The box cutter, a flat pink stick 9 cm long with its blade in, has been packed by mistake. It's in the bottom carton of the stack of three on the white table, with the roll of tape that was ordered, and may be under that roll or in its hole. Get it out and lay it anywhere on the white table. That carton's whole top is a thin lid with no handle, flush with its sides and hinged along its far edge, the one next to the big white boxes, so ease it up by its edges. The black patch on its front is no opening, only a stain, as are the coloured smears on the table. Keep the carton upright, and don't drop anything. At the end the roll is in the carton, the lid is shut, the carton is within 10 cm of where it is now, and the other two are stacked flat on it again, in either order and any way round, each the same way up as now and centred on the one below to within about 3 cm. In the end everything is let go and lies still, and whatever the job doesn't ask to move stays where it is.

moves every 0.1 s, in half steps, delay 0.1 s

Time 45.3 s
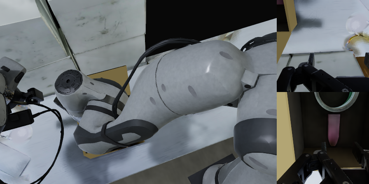C564 R461712318500600500529500404050e553578287 L412677322495599516404500470087e442572202

hold
hold
hold
hold
R501522498499498502500
R501542498
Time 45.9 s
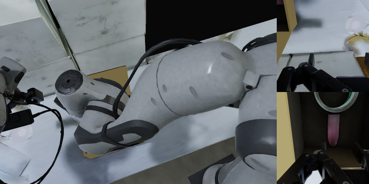C564 R462712317500600500530500405050e552579289 L412677322495599516404500470087e442572202

R500572500499498502500
R499584504
R495574502
R495554502
R494522504
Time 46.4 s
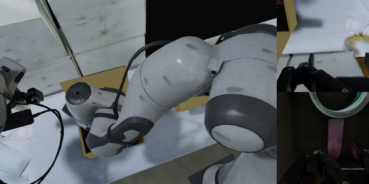C564 R462730317499600499531500405050e545584296 L412677322495599516404500470087e442572202

R497508501
hold
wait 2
R499516502
R499532502
R497536501
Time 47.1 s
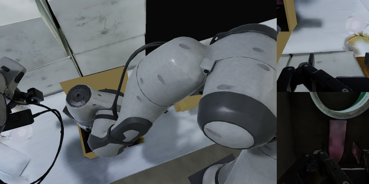C564 R462732317500600500531500405050e543585298 L412677322495599516404500470087e442572202

R496528501
R497508501500498500460
R498502499500498500460
R499500502500500500460
R499500502500500500462
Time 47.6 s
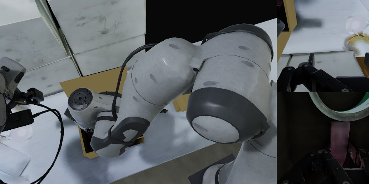C564 R462737317499600500531500405034e541587300 L412677322495599516404500470087e442572202

R499480502500500500470
R500460500500500500470
R503422499499500497470
R503402497
R503392497
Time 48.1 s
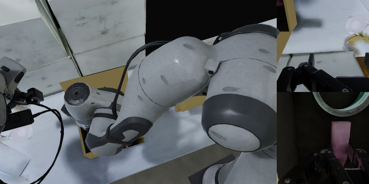C564 R462725318500600500531500405030e546583295 L412677322495599516404500470087e442572202

R503398497
R503424497
R498442499
R499476497
R498492499
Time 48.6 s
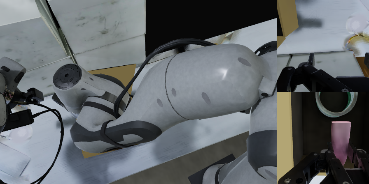C564 R462704318500600500531500405030e556576284 L412677322495599516404500470087e442572202

hold
hold
R492506497 L492500497
R485510495 L483500494
R479518495 L475500491
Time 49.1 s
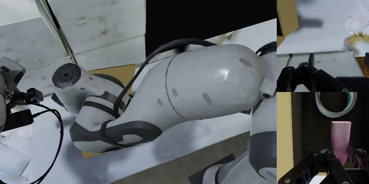C564 R462705317500600499531499405030e556576284 L411677322495599516404500470087e442572202

R476522496 L477500492
R479524495 L483500494
R480524495 L485500495
R484520497 L487500495
R484520499 L489500496
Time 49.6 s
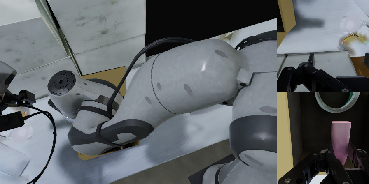C564 R457711316500600499531499405030e551579289 L406677320495599516404500470087e442572202

R487518500 L495500496
R487516500
R492514499
R496514501
R515510505
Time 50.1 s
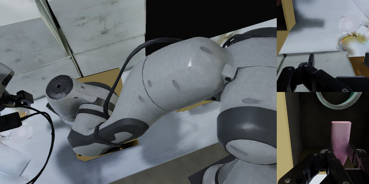C564 R455716315500600499531499405030e549580291 L405678320495599516404500470087e441572202

R532506511
R540476514
R535450510
R528436504
R525442500
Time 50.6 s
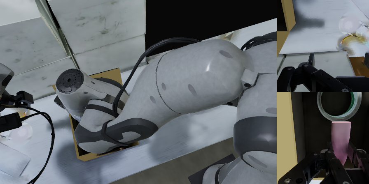C564 R462710318500600500531500405030e554578287 L405677320495599516404500470087e441572202

R513470500
R504492499
R499506497
hold
hold
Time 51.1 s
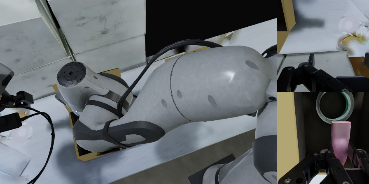C564 R464704318500600499531499405030e559575281 L405677320495599516404500470087e441572202

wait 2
R522490510500510500490
R545480518500518500490
R583462529500530500490 L510502525
R601452531500538500490 L522506546
R613448539500542500490 L543514585
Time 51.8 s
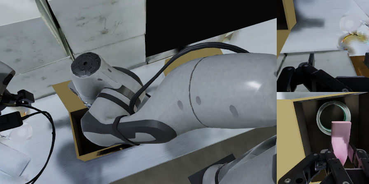C564 R479698325500600500510500400030e567574272 L408678324495598517404500471087e441572206

R611448539500542500490 L552518605
R610452538499542502490 L574510587
R610454536499540502490 L585504555
R611462539500538500490 L575490490
R611468541500538500490 L558486450
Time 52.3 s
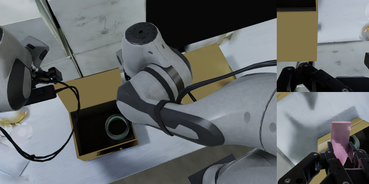C564 R509686336500600500470500405030e581574254 L427680340495599516404500471087e441573215

R612478543500536500490 L540492410498498499500
R614484544500532500490 L539500395496498499500
R613492546498530499490 L534524395492498497500
R615496548498530499490 L533536399491498497500
R615498548500528500490 L531556409491500497500
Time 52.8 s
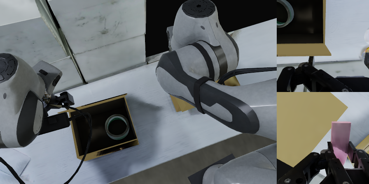C564 R539682349500600499441500419030e584576246 L436683315496599511405500470087e445572198

R615498548500528500490 L529566417492500497500
R613500548499528502490 L524580432492500497500
R613502552499528502490 L520590441492500497500
R613502554500528500490 L515590463493498495500
R611500551500528500490 L510588478493498495500
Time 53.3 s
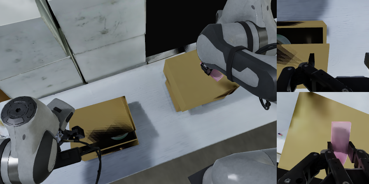C564 R567682361500600500422499437030e582575250 L442701297498600504405500470087e445573194

R611500551500528500490 L507564492494500498500
R613500552500528500490 L505544498
R613502554500528500490 L503522499498500499500
R611500553500528500490 L500518500
R606508549500528500490 L501510504
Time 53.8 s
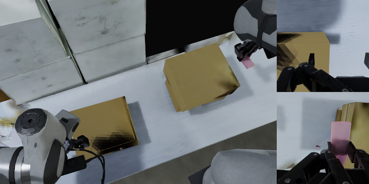C564 R601682376500600500407500463030e582572266 L443715294500600500405500470087e444572205

R598516547500526500490 L499506504
R576542537500522500490 L500506500
R559562531499518502490 L500506500
R533592520499512502490 L500506500
R521608514500510500490 L500506500
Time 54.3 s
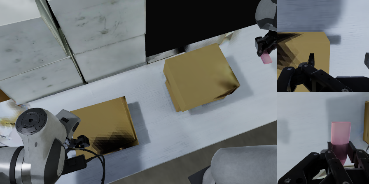C564 R620693384500600499402500481030e585574284 L443715295500600500405500470088e444572206

R507622509502508501490 L500504500
R506624506502506501490 L500504500
R506618506502504501490 L500504500
R506612506502506501490 L500504500
R502584505 L500504500
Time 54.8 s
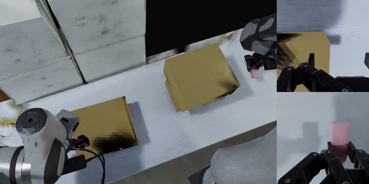C564 R623728386500600499401500488030e589581307 L443715295500600500405500470088e444572206

R501560504 L500504500
R499528504 L500504500
R499518502 L500504500
R501508503500500500532 L500504500
R499500502500500500532 L500504500
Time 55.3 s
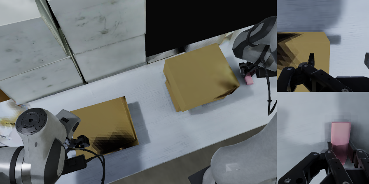C564 R623738386500600499401500489030e590586316 L443715295500600500405500470088e444572206

R499498502500500500532 L500504500
R498498499500500500525 L500504500
R498498499500500500516 L500504500
R500498500500500500507 L500504500
R501498498 L500504500
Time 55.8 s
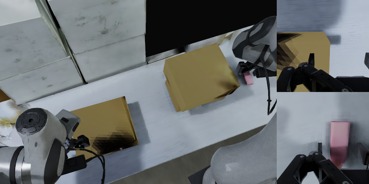C564 R623738386500600499401500489062e590586316 L443715295500600500405500470088e444572206

L500504500
L500504500
L500504500
L500504500
L500504500
L500504500
L500504500
L500504500
L500504500
L500504500
R500482500499504502500 L517486506497492497500
R500464500497506503500 L535466510494484492500
R498450499494510504500 L568442530491474484500
R496450499492514504500 L585436542488466479500
R489466496487522506493 L598464566486460478500
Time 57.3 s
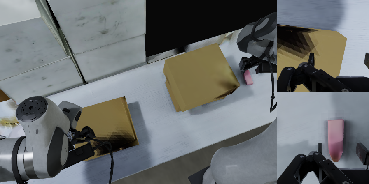C564 R622728386496600496400496496062e589584312 L455705300510599496412507452088e445573208

R484478492482532511493 L601492582485456476500
R479490495476538513486 L604506591486456474500
R477498494476542515492 L602498590486454474500
R474500495476542515485 L601492588485456476500
R475500493478542516492 L601496588486456474500
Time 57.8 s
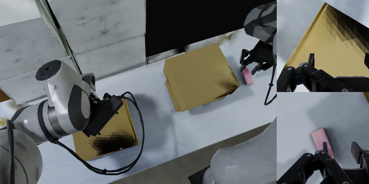C564 R616725383482597482405488530046e589584313 L478704320533594493440515421088e446576226

R475496493476544515485 L602498590486456474500
R475498491476542515492 L600496590486456474500
R475498493476542515485 L604496591486456474500
R475498493478544516492 L601498592488456475500
R477498494478544516485 L594518577489458477500
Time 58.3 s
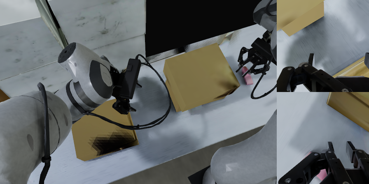C564 R609724381459587474428487568025e591588318 L504704344555583500482512402088e449585246

R475498493476542515492 L588536564489460477500
R475500493475542517486 L575572545490464480500
R475500493478544516492 L567592534492468480500
R481500493481536512488 L550580520494476485500
R481498493483530511494 L536554517498482489500
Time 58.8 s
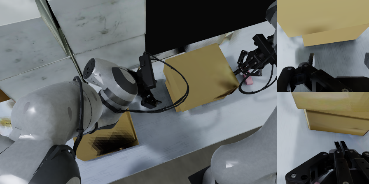C564 R601723378435573479466497594004e595591321 L525724356567573514520501402088e453598263

R489500501490516505500 L517514512500492494500
R500504500 L507500505
R504504501 L503490503
R503504499 L503492503
R504504499 L504494501
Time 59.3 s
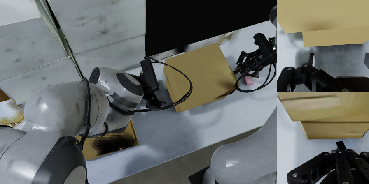C564 R599722378432570480472500596000e596591321 L527726357568571517523500403088e454603267

R503504499
hold
hold
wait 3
R485508495 L516508503
R470516490 L533518509
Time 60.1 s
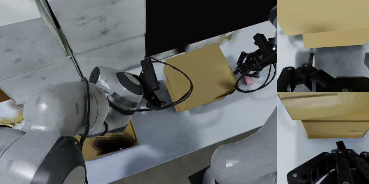C564 R599723378432570480472501596000e595591321 L528726357569571516523500403088e455604267

R460522488 L542526514
R459520490 L541526516
R471508492 L527512514
R479500493 L519504511
R482492496 L516500508
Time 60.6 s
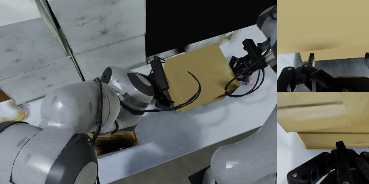C564 R591727375432571480472501596000e593590321 L537729360569571516523500403088e458609270

R477492494 L521500507
R473492493 L523498506
R469490491 L527496503
R469484491 L527488503
R469476491498500506500 L527482503
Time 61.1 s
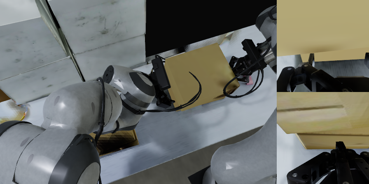C564 R591727375434572481473500596000e593589319 L537730361568572516524500403088e459609270

R471464492497500508500 L527466503
R472456490497498508500 L527452501
R472456488497498508500 L528450499
R470460488496498505500 L526456498
R470476488496498505500 L526474498
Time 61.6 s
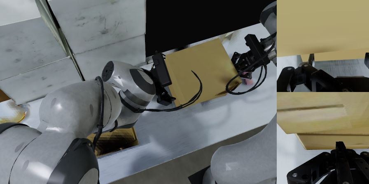C564 R591719376434573482474500596000e592586315 L537723361567572517524500403088e459605267

R470486488495498507500 L526484498
R470492488497500508500 L528490499
R472492490497500508500 L527488501
R471490492497498508500 L527486503
R472490490498498506500 L527486503
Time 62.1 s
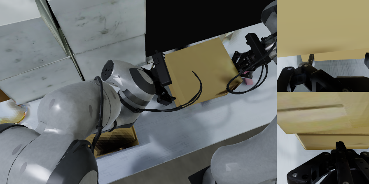C564 R591719375433572482474500597000e592585314 L537722361567572517524500403088e459604266

R472490490498498506500 L527486501
R472492490498498506500 L527488501
R472492490498498506500 L527488501
R472492490498498506500 L527486501
R472492490498498506500 L527486501
R472492490498498506500 L527486501
R472492490497498508500 L527486501
R453478484497498508500 L526474498
R435464475497498508500 L525460496
R411436463498498506500 L503430484
R398418452495498507500 L488408475500502494500
R384406445495496509500 L474392466500502494500
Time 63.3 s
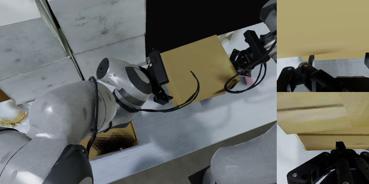C564 R585711374434573483474499597000e589581306 L531716359566573517524501403088e457599262

R382406442495496509500 L473392463500502494500
R379418439495496509500 L469406460500502494500
R374430435495498509500 L464420458498502493500
R359456430495498509500 L451446453498502493500
R352472427495498507500 L441462450500502494500
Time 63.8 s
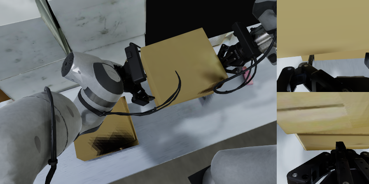C564 R563690362433573483474499597000e584573279 L509695348567573516524500403088e449582242

R347490424495496507500 L436478446502500494500
R347492424495496507500 L438480447503500492500
R348494424495498507500 L437482449501502492500
R347494422495498507500 L437482451501504492500
R347494422497498508500 L437482451500504494500
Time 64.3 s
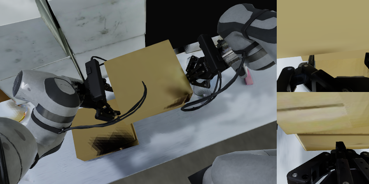C564 R536690349434573482474500596000e581572264 L483695334566573517525500403088e444576228

R349494422495498507500 L437482449500502494500
R349492422495498507500 L437482449501502492500
R347490422495498507500 L437484451503502492500
R359490426495498507500 L447484458502504494500
R372492430496498505500 L460486463500504494500
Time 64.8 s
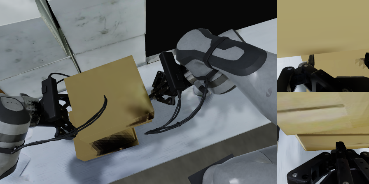C564 R505692334433573483474499597000e580573256 L451696318566573518526501403088e439573219

R408502449495496507500 L496498482501504492500
R432514464495496507500 L521514495501504492500
R461518478495496509500 L538520507501504492500
R469512485495496507500 L535518510501504492500
R473502486495496507500 L531510509501504492500
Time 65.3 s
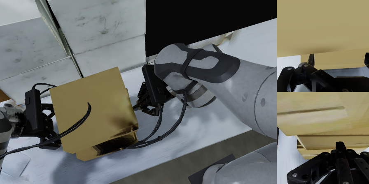C564 R498698329434573482474500597000e578573260 L444701313566573518526500403088e437574219

R477502488497498508500 L527506507502502494500
R484496490497498508500 L520500505502502494500
R492494493498498506500 L514498503502502494500
R511486499 L492492497
R532484507 L470488494
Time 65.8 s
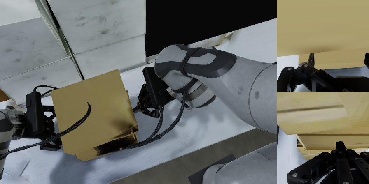C564 R498700329432571481473500596000e577572262 L444703313568571517525500403088e436574222

R530488506 L472490495
R513498498 L490496499
R496500494 L508500503
hold
hold
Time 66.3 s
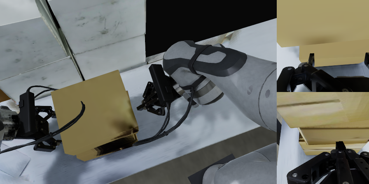C564 R502698330432571481473500596000e579573261 L441702312569571517524500403088e435574222

hold
hold
hold
hold
R517484506500500500521 L482486496
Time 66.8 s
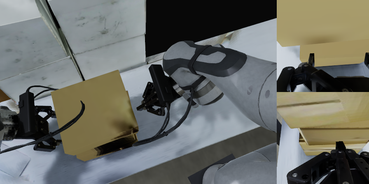C564 R502699329432570481473500596000e580573259 L440702312569571517524500403088e435574220

R537468511500500500521 L465472490
R566442517499500502540 L435446480
R585428519497498501540 L418434474
R573438515498498499540 L429444478
R552456509498498499540 L453462484
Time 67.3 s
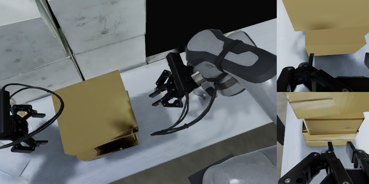C564 R517685334431570481473500596037e583575249 L424689308569570518525501403088e435573215

R520484503499498497540 L483488494
R510496501498500499540 L494496498
R501500498500500500532
R501500498500500500523
R500500500500500500514
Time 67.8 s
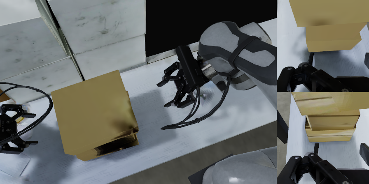C564 R520683335432570481473500596077e584576246 L422687307569571518524500403088e434573214

R500500500500500500505
hold
hold
hold
hold
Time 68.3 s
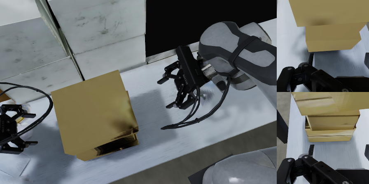C564 R520683335432570481473500596087e584576245 L422688307569571517524500403088e434573214

hold
hold
hold
hold
hold
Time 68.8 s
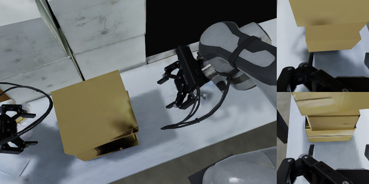C564 R520683335432570481473500596087e584576245 L422687307569571517524500403088e434573214

hold
hold
hold
hold
hold
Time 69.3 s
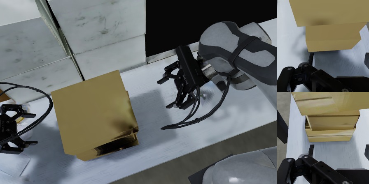C564 R520683335432570481473500596087e584576245 L422687307569571517524500403088e434573214

done
